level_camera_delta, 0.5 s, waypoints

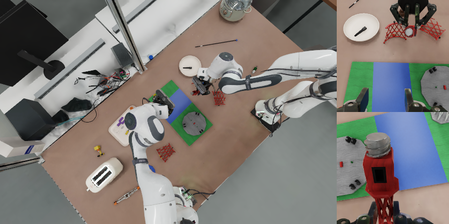R 216 971 282, -21 94 -26, -55 11 83, 22. L -3 821 171, 43 81 40, 69 -1 -73, 48. Camera 1181, 0 99 14, 100 0 0

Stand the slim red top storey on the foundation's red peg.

R359466458487481534479 L502495506502501498501
